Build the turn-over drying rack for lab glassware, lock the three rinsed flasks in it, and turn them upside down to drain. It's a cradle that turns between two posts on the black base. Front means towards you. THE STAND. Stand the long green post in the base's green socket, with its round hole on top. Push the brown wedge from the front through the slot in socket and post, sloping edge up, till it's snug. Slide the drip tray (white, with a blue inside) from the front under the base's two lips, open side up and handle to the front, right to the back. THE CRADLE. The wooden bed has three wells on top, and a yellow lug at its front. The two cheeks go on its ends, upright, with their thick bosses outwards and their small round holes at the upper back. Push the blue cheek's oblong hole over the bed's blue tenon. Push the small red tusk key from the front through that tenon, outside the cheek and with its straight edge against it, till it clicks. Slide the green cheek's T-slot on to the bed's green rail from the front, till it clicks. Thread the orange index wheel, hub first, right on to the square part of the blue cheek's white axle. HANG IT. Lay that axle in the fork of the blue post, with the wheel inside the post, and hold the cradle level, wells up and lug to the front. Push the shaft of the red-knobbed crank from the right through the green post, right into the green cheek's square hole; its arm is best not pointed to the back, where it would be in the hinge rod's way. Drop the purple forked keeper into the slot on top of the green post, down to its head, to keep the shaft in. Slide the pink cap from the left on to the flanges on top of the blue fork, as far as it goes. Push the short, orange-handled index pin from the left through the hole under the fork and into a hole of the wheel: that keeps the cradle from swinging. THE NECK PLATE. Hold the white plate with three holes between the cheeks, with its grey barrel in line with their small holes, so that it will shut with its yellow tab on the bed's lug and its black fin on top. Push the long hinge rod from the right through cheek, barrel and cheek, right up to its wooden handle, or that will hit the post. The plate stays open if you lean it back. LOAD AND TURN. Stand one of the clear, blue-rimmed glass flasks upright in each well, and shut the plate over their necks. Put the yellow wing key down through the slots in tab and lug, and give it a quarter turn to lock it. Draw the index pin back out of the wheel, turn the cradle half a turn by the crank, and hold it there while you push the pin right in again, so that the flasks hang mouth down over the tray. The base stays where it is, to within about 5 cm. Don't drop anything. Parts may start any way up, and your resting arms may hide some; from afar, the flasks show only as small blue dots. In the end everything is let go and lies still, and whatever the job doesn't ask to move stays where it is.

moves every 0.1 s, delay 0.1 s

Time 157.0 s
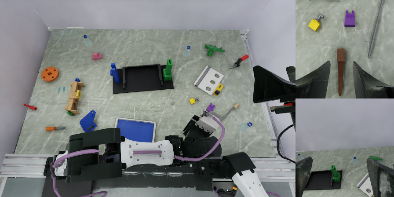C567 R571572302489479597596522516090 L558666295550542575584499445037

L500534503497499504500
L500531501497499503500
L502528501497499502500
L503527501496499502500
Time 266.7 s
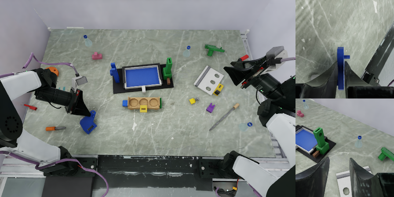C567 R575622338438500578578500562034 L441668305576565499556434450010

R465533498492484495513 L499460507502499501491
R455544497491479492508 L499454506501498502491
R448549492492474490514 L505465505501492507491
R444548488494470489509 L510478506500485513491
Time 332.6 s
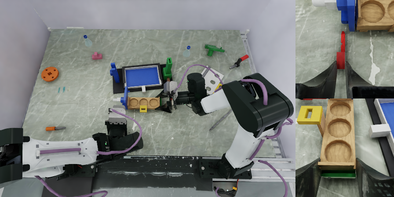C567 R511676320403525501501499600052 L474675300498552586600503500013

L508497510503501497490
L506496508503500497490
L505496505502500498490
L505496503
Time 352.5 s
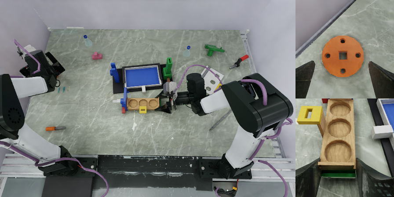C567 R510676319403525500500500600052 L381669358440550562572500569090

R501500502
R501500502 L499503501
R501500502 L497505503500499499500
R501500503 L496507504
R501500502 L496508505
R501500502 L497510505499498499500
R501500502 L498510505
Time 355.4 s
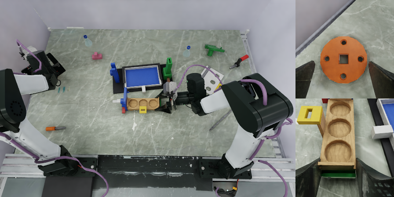C567 R510676319403525500500500600052 L379673359439552560571501571090

L500499502
L500499502
L500499502
L500499502
L500499502
L500498502
L500498502
hold
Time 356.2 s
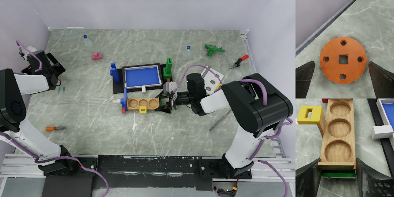C567 R510676319403525500500500600052 L379673359439552560570501571090

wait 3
L499503502
L498505504
L497507506501499500500
L496507505
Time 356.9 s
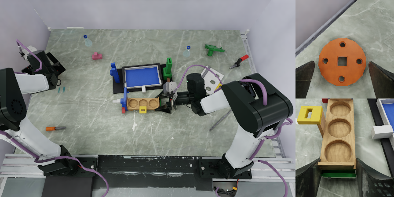C567 R510676319403525500500500600052 L379674360439552560570500571090

L496506505
L495504504
L495503504
L495502502
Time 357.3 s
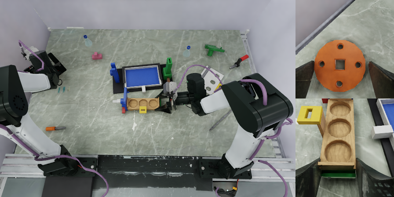C567 R510676319403525500500500600052 L378676362439552560570500572090

L496501501
L497500500
L498500500
hold
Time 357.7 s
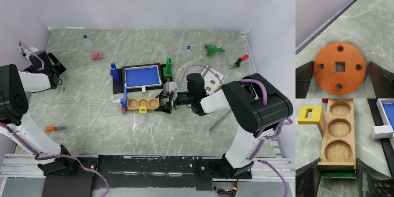C567 R510676319403525500500500600052 L377677362438551560570500572090

hold
L498500499
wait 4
L499500499500500500460
L500500500500500500460
L500500500500500500460
L501500500500500500460
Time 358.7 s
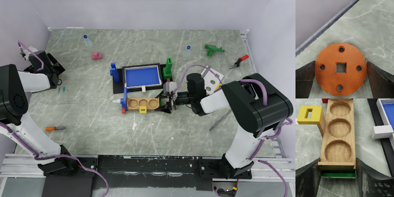C567 R510676319403525500500500600052 L377677362438551560569500572082

L501500500500500500460
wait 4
L501489498
L502478497499500499490
L502468497
L503457498
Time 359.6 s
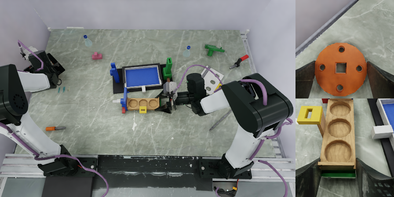C567 R510676319403525500500500600052 L377676362438552559569500572082

L515454498499503492490
L528458496497504484490
L552479485491505470490
L571499473487505459490
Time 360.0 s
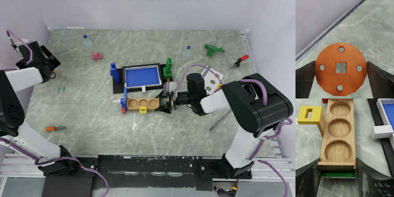C567 R510676319403525500500500600052 L379664363442555560569496572082

L583517459482502452490
L591525449479500449490
L592520443478495448490
L591510442478491449490
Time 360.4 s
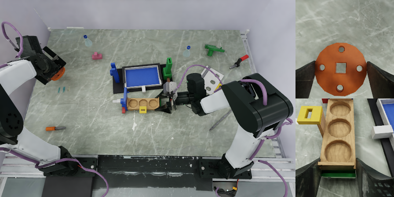C567 R510676319403525500500500600052 L397667355469581550564479574082

L590499441477487451490
L589492441475484452490
L589491436470481454490
L588491430466479455490
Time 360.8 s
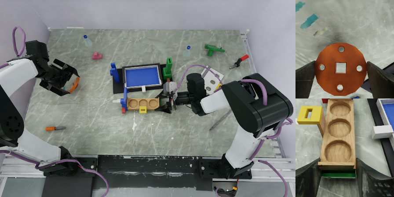C567 R510676319403525500500500600052 L418670340502596529544473586082

L582490433464478459490
L578491436462478462490
L570494447467480468490
L563498458472483473490
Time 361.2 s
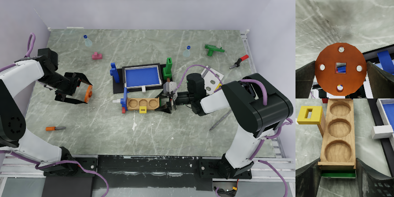C567 R510676319403525500500500600052 L437669328530595507519487597082

L553501470480488480490
L545502480486491485490
L533500490491493490490
L525499496495494492490
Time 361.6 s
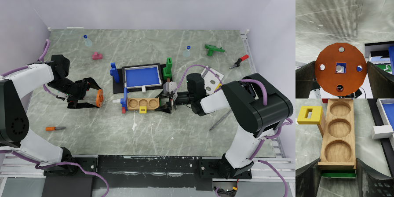C567 R510676319403525500500500600052 L449670323543590499507498600082

L517498494495495493490
L514499490494497494490
L513499485493499494490
L513499482492500494490
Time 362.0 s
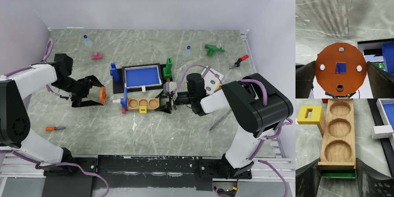C567 R510676319403525500500500600052 L451670326544590503502496600082

L512499481492501494490
L512499481492501494490
L512499481493501494490
L512499481493501494490
L512499481493501494490
L512499480492501494490
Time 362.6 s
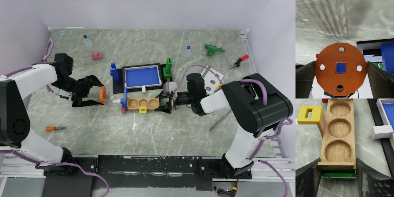C567 R510676319403525500500500600052 L451670327544590504501496600082

L512499480492502494490
L511499482493501495490
L509498484494501495490
L508499484494501496490
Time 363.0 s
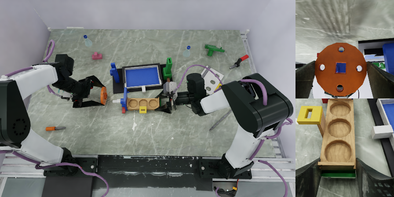C567 R510676319403525500500500600052 L452670326545589503501497600082

L508498485494501496490
L508498485494501496490
L508498485494501496490
L508498485494501496490
L507498485494501496490
L507498485494501496490
L507499486495501497490
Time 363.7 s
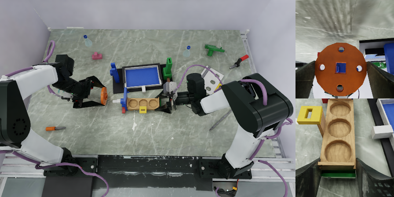C567 R510676319403525500500500600052 L453670325546589502501497600082

L506499488495501497490
L505499488495501497490
L505498489496501497490
L505498490496501498490
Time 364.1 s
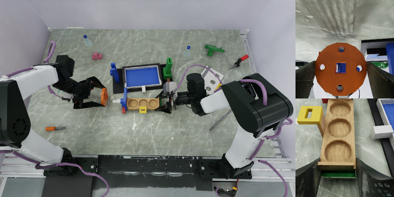C567 R510676319403525500500500600052 L453670324546589501501498600082

L504498490496501498490
L504499490496501498490
L504499490496501498490
L504499490496501498490
L504499490496501498490
L504499490496501498490
L504499490496501498490
L503499492497501498490
L502499495
L501499497
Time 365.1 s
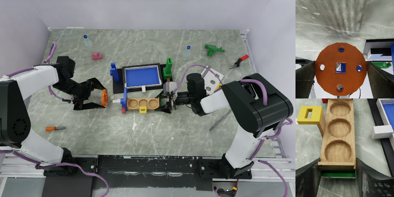C567 R510676319403525500500500600052 L454670323548588498502501600082

L501500498
hold
L504501496499500498490
L507502494499499496490
L507502495499499496490
L507502497500498495490
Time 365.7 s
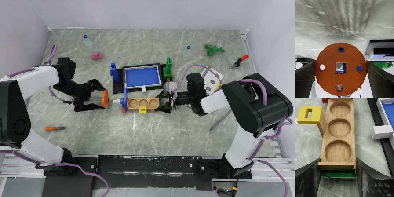C567 R510676319403525500500500600052 L455670320549587496502504600082

L507500501502498495490
L507501501502498495490
L508501501502498495490
L509500501502498494490
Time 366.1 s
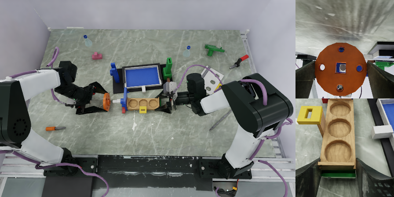C567 R510676319403525500500500600052 L457671318553585495501506600082

L508500502502498495490
L506499503502498496490
L504498505503498497490
L502498505503499498490
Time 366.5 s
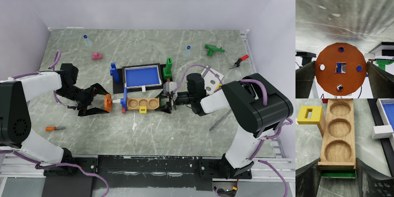C567 R510676319403525500500500600052 L458672317556583495500506600082

L502498505503499499490
L501498505
L501498505
L501498504
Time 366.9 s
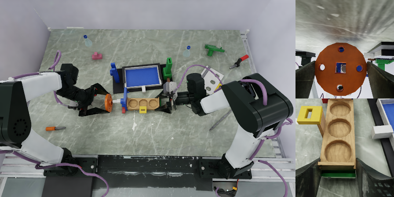C567 R510676319403525500500500600052 L459672318556582496499506600082

L501498504
L501498504
L501498504
L501497504
L501497504
L501497504
L501497503
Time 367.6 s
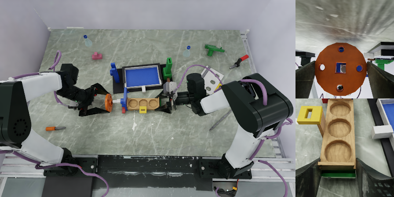C567 R510676319403525500500500600052 L459672318557582496499505600082

L501497503
L500497503
L500497503
L500497504
L500497503
L500497503
L500497503
L500497504
L500497503
L500497503
L500497503
L500497503
L500497503
L500497503
L500498502
L500498502
hold
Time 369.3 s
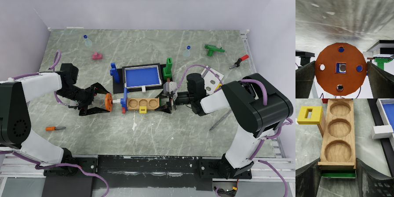C567 R510676319403525500500500600052 L459671318557582497499504600082

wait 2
L502499502
L503498504501499500490
L503498504
L503498503
L501498502
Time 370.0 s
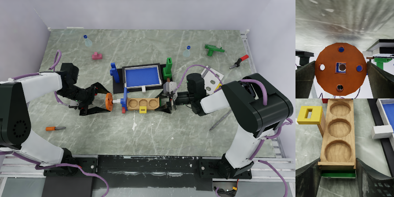C567 R510676319403525500500500600052 L460671319557582498498504600082

L501499502
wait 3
L502500501
L504500502501501500490
L505500502
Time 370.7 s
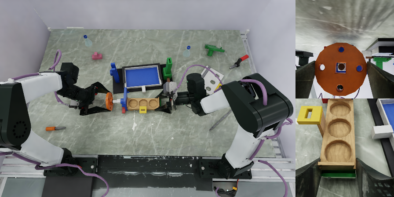C567 R510676319403525500500500600052 L460671319557582498498504600082

L506500502
L506500502
L506500502
L504500501
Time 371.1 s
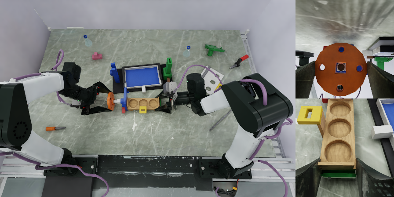C567 R510676319403525500500500600052 L462671319557582498499503600082

L502500501
hold
hold
hold
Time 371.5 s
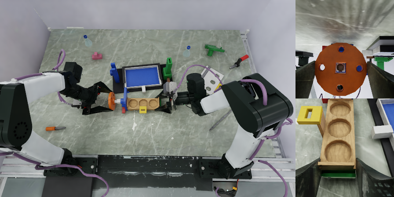C567 R510676319403525500500500600052 L463671320557582498499503600082

hold
L503500499
L506500499500501500490
L506500499
L503500499
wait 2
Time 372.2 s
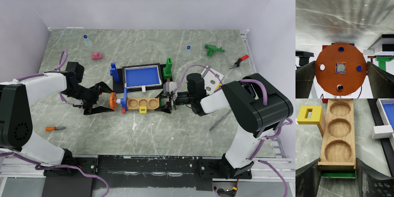C567 R510676319403525500500500600052 L464671319557582498500503600082

hold
L503500500
L508500501
L508500500
L509500501
L508500501
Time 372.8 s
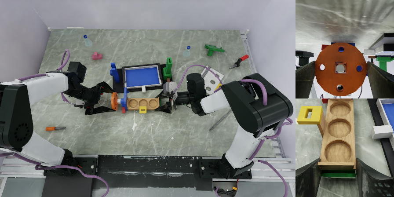C567 R510676319403525500500500600052 L466671319557582498500503600082

L508500500
L509500500
L509500501
L507500501
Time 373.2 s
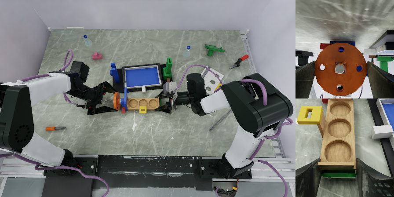C567 R510676319403525500500500600052 L468670319557582498500503600082

L506501500
L505501500
L504501499
L504501499
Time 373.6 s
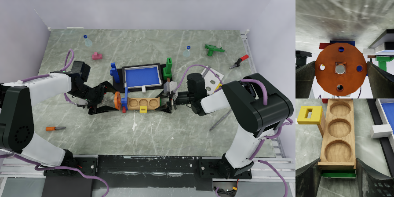C567 R510676319403525500500500600052 L469670320557582498498503600082

L504501499
L504501499
L504501499
L504501499
L504501499
L503500499
L503500499500502501490
L503499498
L502499498500503503490
L502499498500503502490
L502499498500503502490
L503499499
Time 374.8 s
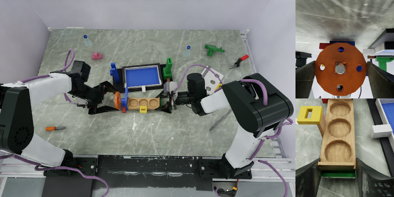C567 R511676319403525500500500600052 L469670320556583499498503600082

L502499499
L502499499
L502499499
L502499500
L502499499
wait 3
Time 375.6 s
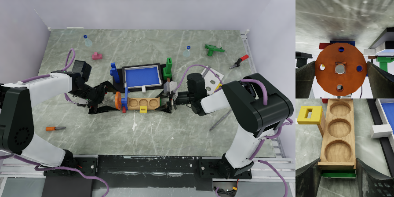C567 R511676319403525500500500600052 L470670320555583499499502600082

hold
hold
hold
hold
hold
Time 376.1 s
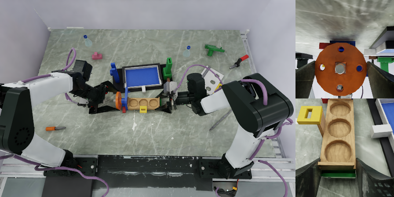C567 R511676319403525500500500600052 L470670320554584498500502600082

L500499500
L500499500500501501490
L500498500
L501498500500501502490
hold
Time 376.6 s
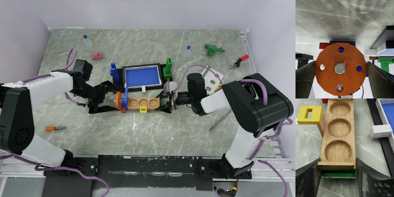C567 R510676319403525500500499600052 L470670320553585498501502600082

hold
hold
hold
hold
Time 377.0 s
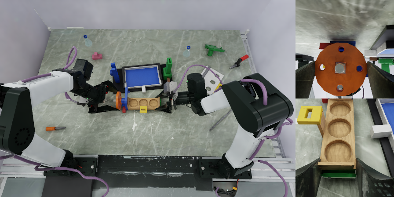C567 R510676319403525500500499600052 L470670320552585498501502600082

L503499500
L505499500
L505499500
L505499500
L505498500
L505498500
L505498500
L505499500
L505498500
L505498500
L503499501
R499500501 L500500501500500500490
R499500500500500500538 L501500501500500500514
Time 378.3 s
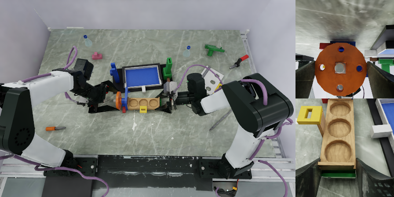C567 R510676319403525500500500600052 L470670320551586497502502600082

R499500501500500500538 L501500501500500500509
R500499501500500500536 L501500501500499500509
R499498499 L497501504
R499498498 L494503505501497502500
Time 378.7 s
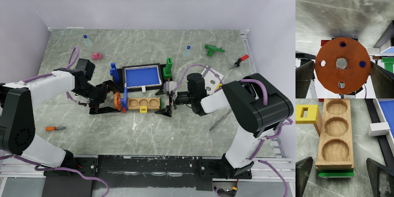C567 R511676320404526502502499600089 L472669319553585496504503600090

R499497497 L494503505501497502500
R499497497 L493503505501497502500
R509494496499498502500 L485501502500498502500
R519491496499498503500 L477498499499499502500
R525485500500497504500 L467495498
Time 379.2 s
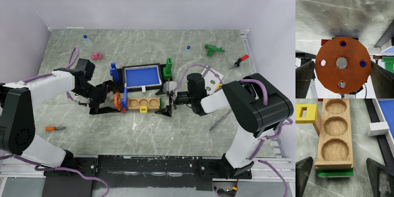C567 R511676321404527503503498600089 L472669318553585495504503600090

R528480503501496504500 L460493499
R523477497501495504500 L457491505506500501500
R517476493502494504500 L457489510513503499500
R517474495495504501485 L461491516526508498500
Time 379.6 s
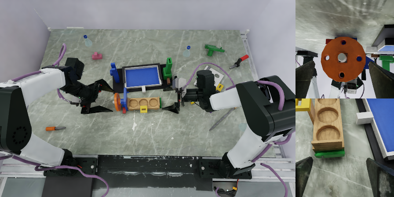C567 R520673324404527508506495600089 L462666319554584495504503600090

R520473500487514497485 L465493519536511498500
R522472516480525497477 L469492524545514501500
R525475530475533496487 L471491526551515503500
R527486534468538498479 L470488530554515507500
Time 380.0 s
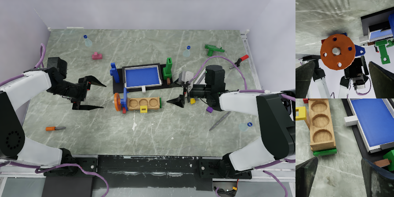C567 R525663328406529520520496598068 L454662323559580514512474596090

R529493536465541500487 L469485532556515510500
R530492536466543504479 L470483531556515513500
R531491535468544507487 L470480530556515515500
R532489535470545510481 L471478528555515518500
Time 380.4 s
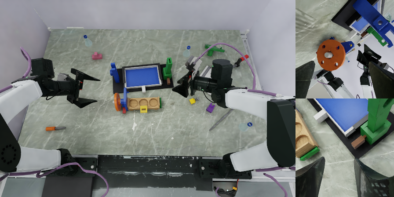C567 R534662338420540544555521581044 L448657329560568541526434571090

R533487537473546512489 L471476526555514520500
R535489538475547514492 L471474523555513523500
R536491538476548515500 L471473520555512524500
R538491538479548517500 L471471517555511527500
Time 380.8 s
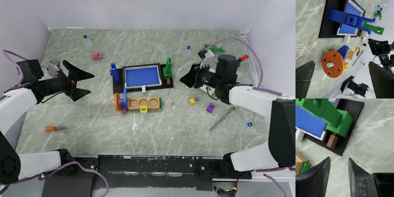C567 R544662348440548564580542543029 L443650333561552561544415529090

R540492538481549519500 L472470515554511528500
R543493537484549520500 L474468512554510531500
R544495537486549521500 L474467511553509532500
R546495536488549522500 L476468507552507533500
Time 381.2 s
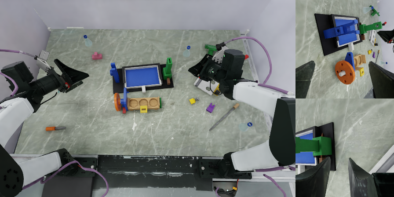C567 R556659358465552578582558497029 L438642335561532572561422483090

R548494536491550523500 L476467505551506534500
R552493535495550524500 L478468503547505533500
R554493535498550524500 L479467503545503532500
R558491535503550524500 L481469503539501529500
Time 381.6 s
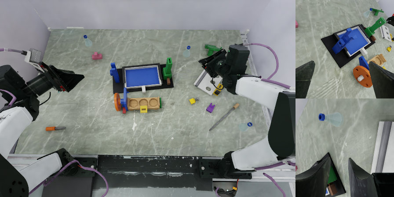C567 R569658367493555583559570460029 L435633336563515576573455449090

R560487538507549524500 L482471503535500526500
R560488535510547522500 L482476503527498520500
R560490534512545521500 L482482504521496515500
R553496530513539518500 L484489504514494510500
